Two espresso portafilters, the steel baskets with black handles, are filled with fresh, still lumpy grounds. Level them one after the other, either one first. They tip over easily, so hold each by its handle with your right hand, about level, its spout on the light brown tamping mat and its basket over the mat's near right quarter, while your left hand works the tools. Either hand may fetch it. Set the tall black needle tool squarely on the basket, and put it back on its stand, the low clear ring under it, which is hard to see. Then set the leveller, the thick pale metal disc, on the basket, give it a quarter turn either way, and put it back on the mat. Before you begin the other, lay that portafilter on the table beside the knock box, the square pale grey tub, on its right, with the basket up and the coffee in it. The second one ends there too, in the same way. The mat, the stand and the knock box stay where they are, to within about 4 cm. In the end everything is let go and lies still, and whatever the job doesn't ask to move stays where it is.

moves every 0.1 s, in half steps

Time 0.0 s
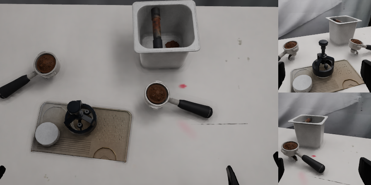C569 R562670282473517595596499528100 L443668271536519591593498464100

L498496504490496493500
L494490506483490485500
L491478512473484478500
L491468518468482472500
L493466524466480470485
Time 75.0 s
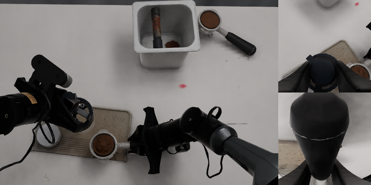C569 R497709296437577494507498400025 L463666314534584543580498440033

L540450464510496499490
L551454451510498499490
L553452447512496497490
L549454451512496495490
L542458458512498493490
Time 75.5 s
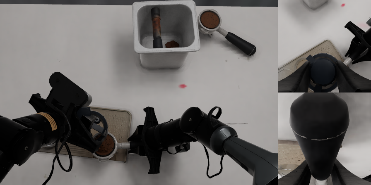C569 R497709296437577494507498400025 L474662303534583544580499440033

L527464476512498495490
L521470483510498495490
L521474485510500495490
L519476487510500495490
L514474493510500495490
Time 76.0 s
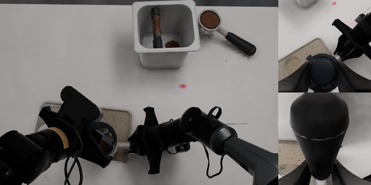C569 R497709296437577494507498400025 L479663297535584543579498439033

L508478500510498495490
L504482504510498497490
L504486506510500497490
L504488506510500497490
L504488508510500495490
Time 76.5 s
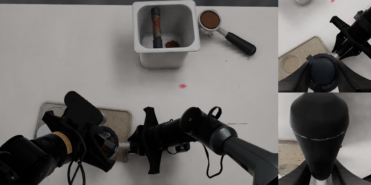C569 R497709296437577494507498400025 L480665296534584542579499439033

L504488508510500495490
L503482510510500497490
L503476510510500497490
L503474510510500497490
L501474510510500495490
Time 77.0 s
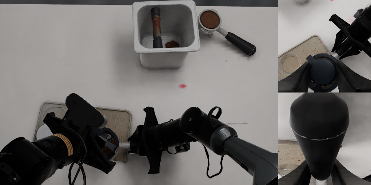C569 R497709296437577494507498400025 L480666295534584542579499438033

L501474512510498495490
L501474512510498497490
L501476510508498496490
L502478508506500496490
L504482506504500496490
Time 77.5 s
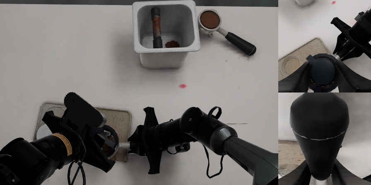C569 R497709296437577494507498400025 L480665296535583545579500439033

L502486504
L500494502
L500498502
hold
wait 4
L500520498
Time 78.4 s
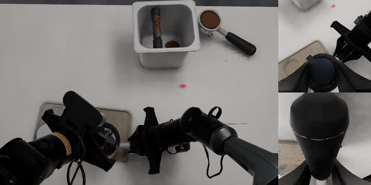C569 R497709296437577494507498400025 L480663297536581546579500439033

L500538498
L498554496498500502490
L496564492496500506490
L497558490494500506490
L497548490494500506490
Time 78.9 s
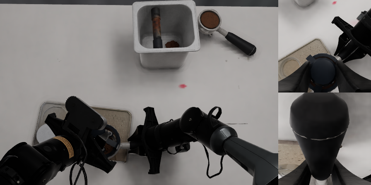C569 R497709296437577494507498400025 L480670297536581546579500439033

L497538490494500506490
L495536490494500508490
L495538488494500508490
L493538488492500508490
L493536488492500508490
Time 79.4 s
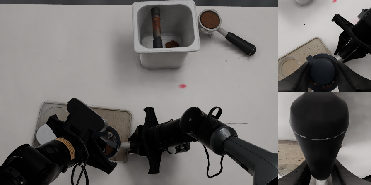C569 R497709295437577494507498400025 L480671296535581546579500439033

L493534488492500508490
L493528488494500508490
L493524490494500506490
L493524490494500506490
L493524490494502506490
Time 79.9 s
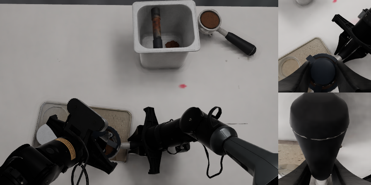C569 R497709295437577494507498400025 L480671296535581547580501439033

L491496487494502506490
L491470485494502506490
L490446491496502504490
L494428502502504502490
L480456527506506500490
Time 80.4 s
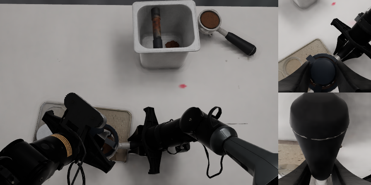C569 R497709295437577494507498400025 L479663297535582546578502438033

L465490548506506502490
L470512538504506504490
L465520544504504504490
L459522550504502502490
L453524555504500500490
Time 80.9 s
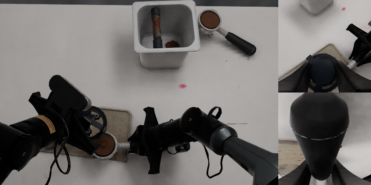C569 R497709295437577494507498400025 L471663306535580549577505436033

L453542553500498500490
L459560548494498498490
L464572542490498497490
L473590524488498497490
L481598511488496497490
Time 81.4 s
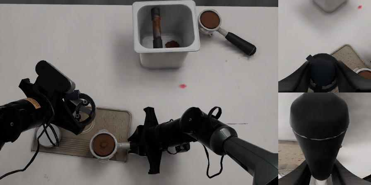C569 R497709295437577494507498400025 L463673317536579549578503438033

L488590501490496497490
L492580492490496499490
L495572486490498501490
L497558484490498501490
L497548482490500501490
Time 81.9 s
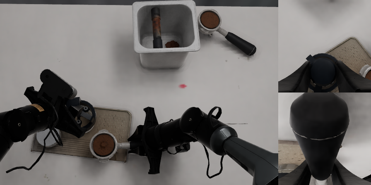C569 R497709295437577494507498400025 L462685317535581547579501439033

L497538480488500501490
L499534480488500501490
L499528482490500499526
L499526482490500499526
L499526482490500499522
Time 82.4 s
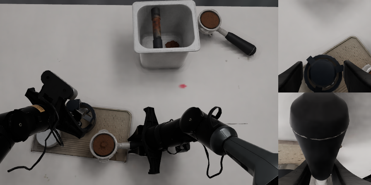C569 R497709295437577494507498400025 L462686317535581547580501440055

L499528478488500501505
L499528478488502501500
L499528478488502501500
L497528480490502501500
L490492465488502501500
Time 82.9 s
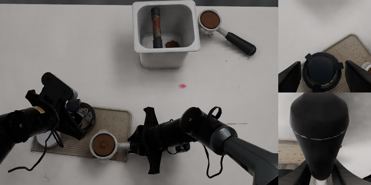C569 R497709295437577494507498400025 L462687315535582545579500439058

L484454457490502501500
L472438458492500504500
L462438470498496506500
L453480479491492510510
L449520479483490511510
